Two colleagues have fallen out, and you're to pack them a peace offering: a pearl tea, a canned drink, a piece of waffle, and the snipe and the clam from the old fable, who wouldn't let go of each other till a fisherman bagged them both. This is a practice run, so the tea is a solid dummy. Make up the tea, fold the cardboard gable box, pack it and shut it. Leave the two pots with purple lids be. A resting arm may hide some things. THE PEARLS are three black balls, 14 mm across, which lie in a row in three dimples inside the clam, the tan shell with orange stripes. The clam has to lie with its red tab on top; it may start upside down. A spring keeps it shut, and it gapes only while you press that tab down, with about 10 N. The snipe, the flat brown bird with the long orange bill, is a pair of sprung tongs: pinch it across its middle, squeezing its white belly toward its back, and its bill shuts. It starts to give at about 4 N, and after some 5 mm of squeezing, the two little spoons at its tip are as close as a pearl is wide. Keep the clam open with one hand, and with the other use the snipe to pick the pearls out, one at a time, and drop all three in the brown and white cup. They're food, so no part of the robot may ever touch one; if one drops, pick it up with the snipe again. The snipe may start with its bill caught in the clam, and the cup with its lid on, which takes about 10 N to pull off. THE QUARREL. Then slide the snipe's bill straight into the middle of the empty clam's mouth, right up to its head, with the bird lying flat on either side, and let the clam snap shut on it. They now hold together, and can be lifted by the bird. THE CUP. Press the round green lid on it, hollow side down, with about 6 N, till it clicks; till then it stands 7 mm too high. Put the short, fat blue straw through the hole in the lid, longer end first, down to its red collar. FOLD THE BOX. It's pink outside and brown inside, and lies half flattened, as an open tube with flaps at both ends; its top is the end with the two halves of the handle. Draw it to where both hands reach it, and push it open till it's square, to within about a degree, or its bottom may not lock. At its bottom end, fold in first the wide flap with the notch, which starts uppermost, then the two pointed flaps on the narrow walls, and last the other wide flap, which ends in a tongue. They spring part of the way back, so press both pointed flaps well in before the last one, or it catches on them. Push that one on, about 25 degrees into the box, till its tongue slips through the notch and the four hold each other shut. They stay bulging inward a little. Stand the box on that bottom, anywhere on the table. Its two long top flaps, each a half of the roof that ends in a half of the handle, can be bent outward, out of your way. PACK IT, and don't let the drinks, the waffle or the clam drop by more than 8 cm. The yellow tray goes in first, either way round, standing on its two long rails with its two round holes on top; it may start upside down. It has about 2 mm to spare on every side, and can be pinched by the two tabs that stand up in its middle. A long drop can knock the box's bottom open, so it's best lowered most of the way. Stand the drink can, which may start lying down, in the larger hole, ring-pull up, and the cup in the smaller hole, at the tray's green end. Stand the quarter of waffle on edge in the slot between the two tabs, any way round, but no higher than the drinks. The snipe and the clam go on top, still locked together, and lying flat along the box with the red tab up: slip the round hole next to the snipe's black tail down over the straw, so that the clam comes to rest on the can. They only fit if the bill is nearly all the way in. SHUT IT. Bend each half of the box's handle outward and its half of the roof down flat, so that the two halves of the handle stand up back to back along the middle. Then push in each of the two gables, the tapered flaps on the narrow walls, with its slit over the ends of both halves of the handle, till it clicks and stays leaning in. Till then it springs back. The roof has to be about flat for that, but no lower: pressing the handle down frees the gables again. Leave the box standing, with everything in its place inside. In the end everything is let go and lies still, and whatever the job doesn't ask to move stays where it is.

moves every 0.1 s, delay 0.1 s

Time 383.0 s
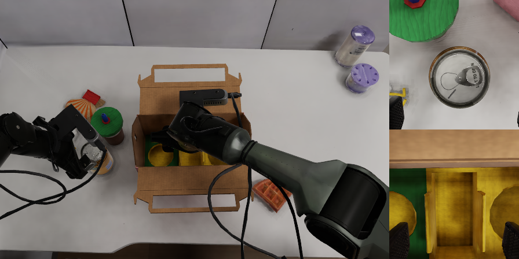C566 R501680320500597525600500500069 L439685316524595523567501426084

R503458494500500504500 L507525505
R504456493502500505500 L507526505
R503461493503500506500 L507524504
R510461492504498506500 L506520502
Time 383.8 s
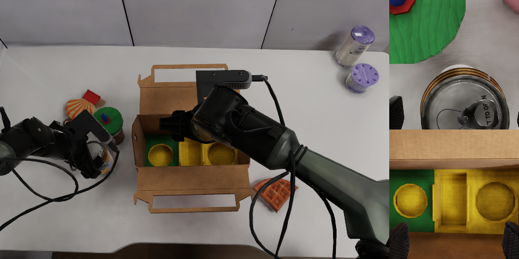C566 R507656316490594532599510503069 L442697319524594523568501426084

R537490485502490501500 L501503497
R538492483502490502505 L501503497
R537494481503489503505 L501503497
R536497480503489503500 L501503497
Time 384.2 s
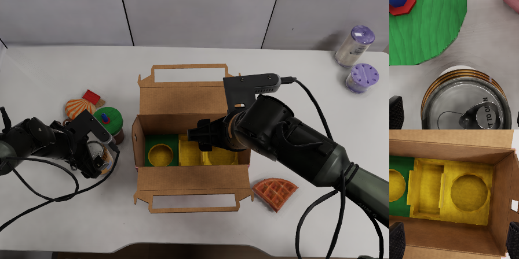C566 R520653312486593533599510512076 L442697319524594523568501426084

R534501478503489502505 L501503497
R533505477504489502505 L501503497
R532508476504489502500 L501503497
R530513477504489501505 L500502498
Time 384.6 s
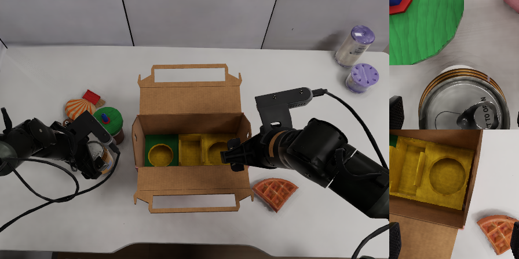C566 R533654304482592535597510523081 L442697319524594523567501426084

R528517478504488500505
R527520478504488500500
R524525481503487499505
R522529484502487497500
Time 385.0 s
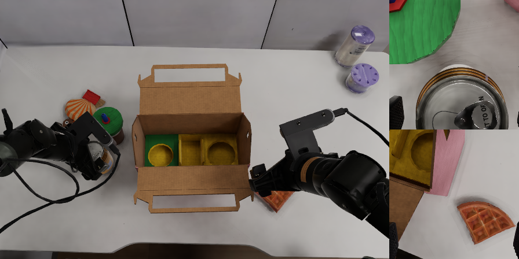C566 R544661297479591536593508535087 L443698319524594523567501426084

R520531486501486496500
R516534491499486495500
R512537496498485494500
R508536500497486495500
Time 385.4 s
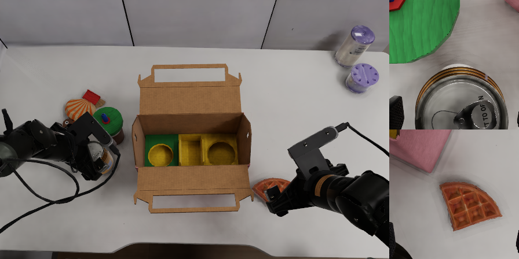C566 R552672293480592533588502548090 L442698319524594523567501426084

R506538503495487494505
R505540504493488493505
R505539505493489493500
R503526504495492496500
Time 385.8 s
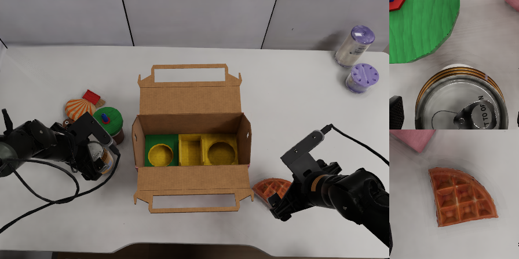C566 R556684294483595525580499560094 L442698319524594523567501426084

R503521502495494498500
R503519500495495499500
R504520499495495498500
R503519498496495498500
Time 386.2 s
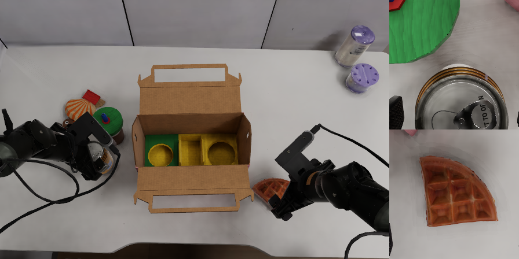C566 R557690295486597519576499565094 L442698319524594523567501426084

R502515499496496499500
R502513499497497499500
R501511499497498500500
R501511498497498500500
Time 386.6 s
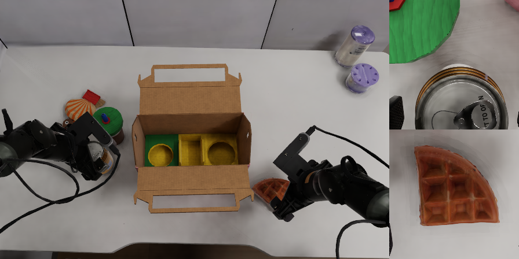C566 R559696295487598515572499569094 L442698319524594523567501426084

R501511498497498499500
R501510498497498499500
R501507498
R500505498
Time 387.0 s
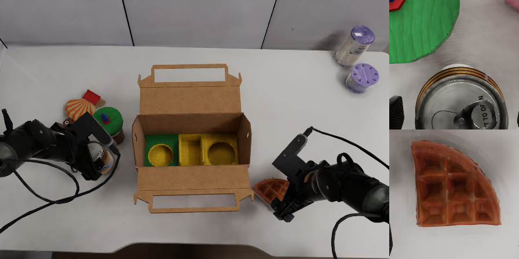C566 R560698295488599512571500571094 L442698319524594523567501426084

R499503498
R499503498
R499503498
R499503498
R499502498
R499502498
R499502498
R499502498
R499502498
R499502498
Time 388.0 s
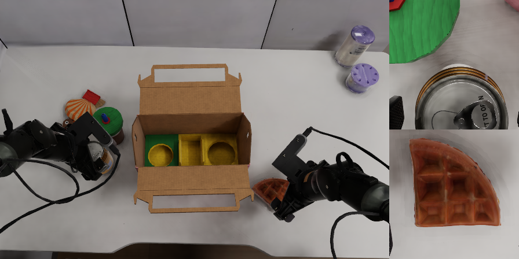C566 R560699295488599512570500571094 L442698319524594523567501426084

R499501498
hold
hold
L500500500500500500469
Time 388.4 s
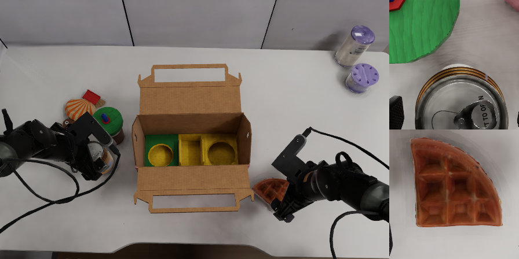C566 R560699295488599511570500571094 L442698319524594523567501426084

L500500500500500500469
L501485500500501500481
L501470500500501500490
L502449498501503499490
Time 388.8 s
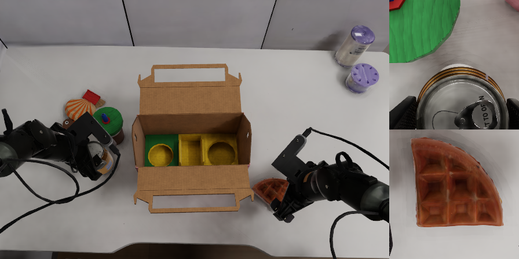C566 R560699295488599511571501571094 L442697318524595522567500425064

L503432499503504498490
L505423504506505498490
L505422506507505499490
L508425517510505500490
